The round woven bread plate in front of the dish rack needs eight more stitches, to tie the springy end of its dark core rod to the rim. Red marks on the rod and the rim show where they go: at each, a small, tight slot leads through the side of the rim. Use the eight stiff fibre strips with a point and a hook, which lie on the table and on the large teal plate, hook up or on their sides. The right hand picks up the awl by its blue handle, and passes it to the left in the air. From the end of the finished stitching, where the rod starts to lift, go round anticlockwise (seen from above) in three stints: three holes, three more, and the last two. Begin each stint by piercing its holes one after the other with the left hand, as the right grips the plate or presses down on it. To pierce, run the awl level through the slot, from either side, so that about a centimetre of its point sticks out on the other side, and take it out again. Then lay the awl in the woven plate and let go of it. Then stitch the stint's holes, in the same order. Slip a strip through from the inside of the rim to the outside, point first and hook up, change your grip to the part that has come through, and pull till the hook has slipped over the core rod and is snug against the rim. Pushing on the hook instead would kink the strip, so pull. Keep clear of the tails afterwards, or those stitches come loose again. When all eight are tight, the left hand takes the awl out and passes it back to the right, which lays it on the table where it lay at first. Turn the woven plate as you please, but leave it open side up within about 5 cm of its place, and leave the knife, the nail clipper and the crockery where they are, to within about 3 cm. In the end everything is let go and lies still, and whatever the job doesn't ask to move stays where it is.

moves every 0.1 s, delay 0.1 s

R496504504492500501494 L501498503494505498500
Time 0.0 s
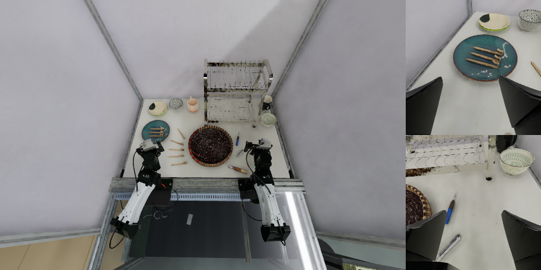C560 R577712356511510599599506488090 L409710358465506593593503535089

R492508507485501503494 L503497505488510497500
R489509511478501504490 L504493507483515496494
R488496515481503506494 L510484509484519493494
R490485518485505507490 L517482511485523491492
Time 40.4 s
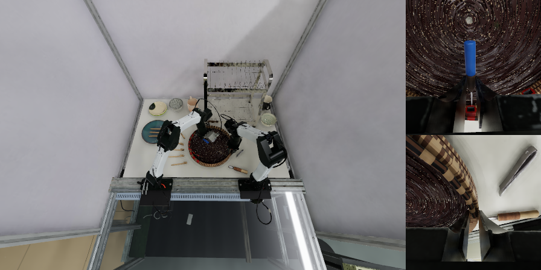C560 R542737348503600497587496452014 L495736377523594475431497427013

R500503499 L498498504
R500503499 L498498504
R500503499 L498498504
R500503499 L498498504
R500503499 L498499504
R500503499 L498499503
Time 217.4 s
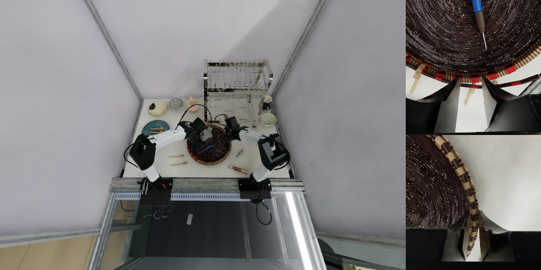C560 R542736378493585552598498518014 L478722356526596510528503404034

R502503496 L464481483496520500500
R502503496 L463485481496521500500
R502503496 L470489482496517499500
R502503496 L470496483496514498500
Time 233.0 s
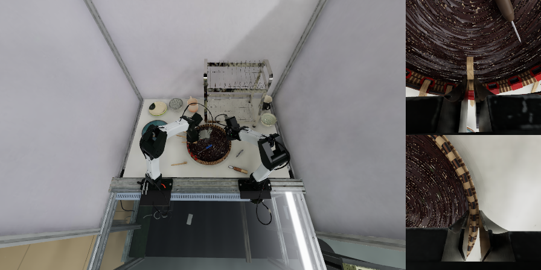C560 R541736378493585552599498517014 L476735370522598499496500400007

R503503496 L499499496
R503503496 L499499497
R503503496 L499499497
R503503496 L499499497
R503503496 L499499497
R503503496 L499499497
R503503496 L499499497
R503503496 L499499498
R503503496 L499500498
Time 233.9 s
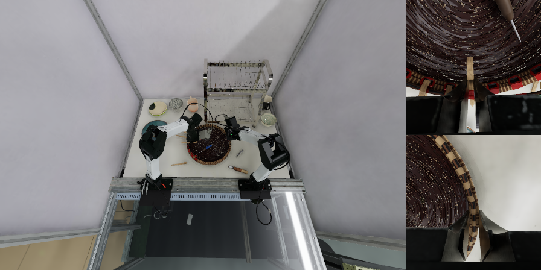C560 R541736378492585552598498517014 L476735369522598499496499400007

R503503496
R503503496
R504503496
R504503496 L500500499500499499523
R504503496 L501500500500499499523
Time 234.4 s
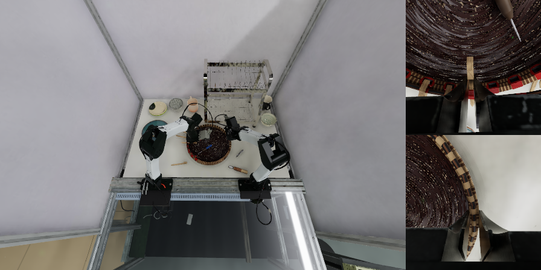C560 R541736378492585552598498518014 L476734369521598498496499400008

R504503495 L501500500500500499520
R504503496 L505502505
R504503496 L506503507502501498500
R504503496 L506503507502501498500
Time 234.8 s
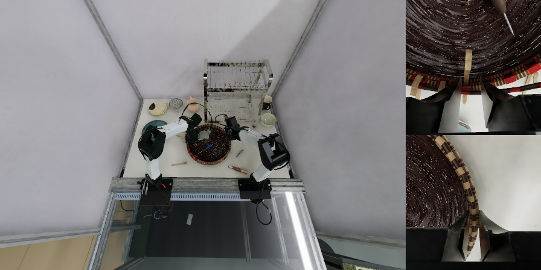C560 R541736378492585552598498518014 L474734367520598496497496400029

R504503496 L506503507502501498500
R504503496 L505493507502501498500
R504503496 L504482505
R504503496 L501474504
R504503496 L498467504501501500500
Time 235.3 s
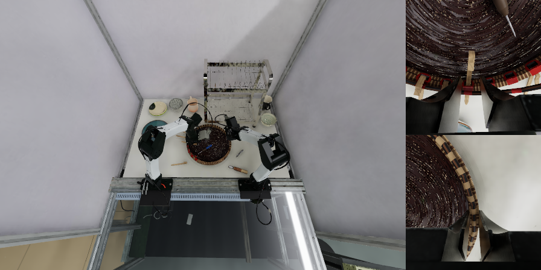C560 R541736378492585552598498518014 L475732368521598497497498400029

R504503496 L485472502500501504500
R504503496 L473477500500501507500
R504503496 L465485499500501510507
R504503496 L460490500501501512507
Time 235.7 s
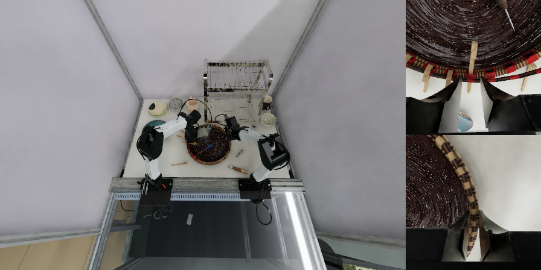C560 R541736378492585552598498518014 L471727369519598497498497400030

R504503496 L467498500502502511506
R504503496 L473505499501502510500
R504503496 L481512497500502508500
R504503496 L487514499501502506500
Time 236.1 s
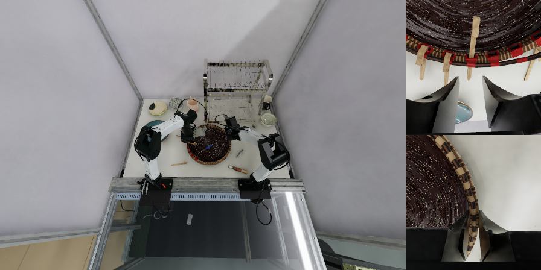C560 R541736378492585552598498518014 L465728369512599497498497400036

R504503496 L490513500501501505500
R504503496 L492512502502501504500
R504503496 L494511504502501503500
R504503496 L495512503501501503500
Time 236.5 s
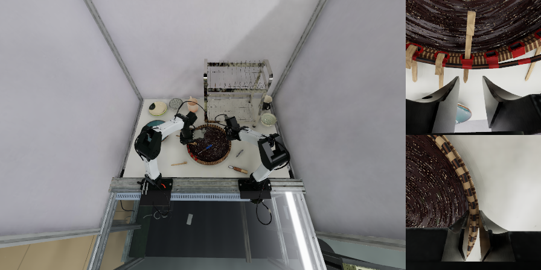C560 R541736378492585552598498518014 L463731368510599497498497400036

R504503496 L495512503501501503500
R504503496 L494514503501501503500
R504503496 L494514502500501504500
R504503496 L493511501500501504500
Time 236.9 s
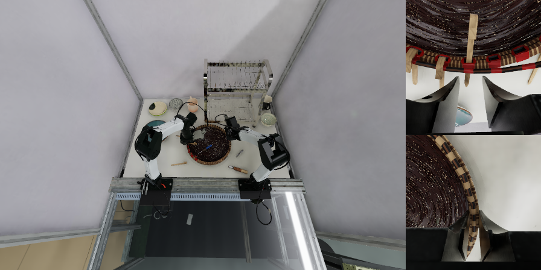C560 R541736378492585552598498518014 L464732369511599498498498400036

R504503495 L494509502500501504500
R504503496 L493508501499501504500
R504503496 L493508500499501504500
R504503496 L493508500499501504500
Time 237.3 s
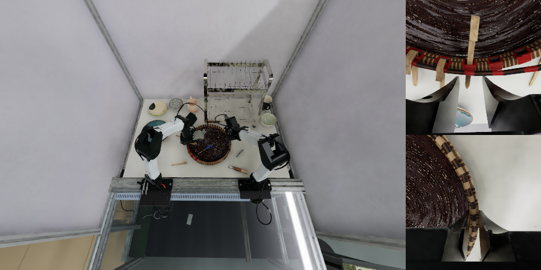C560 R541736378492585552598498518014 L464733369511599499498499400036

R504503495 L494507500499501504500
R504503496 L495505500499501503500
R504503496 L497502500
R504503496
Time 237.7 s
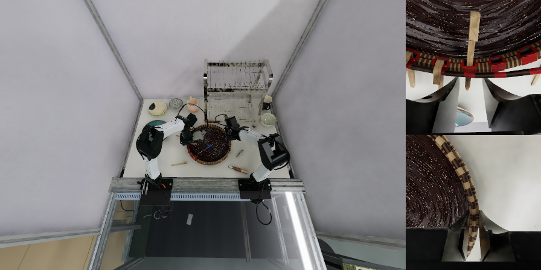C560 R541736378492585552598498518014 L462735369508600498497498400036

R504503496
R504503496
R504503496
R504503496 L500499499500500500464
R504503496 L501499499500500500464
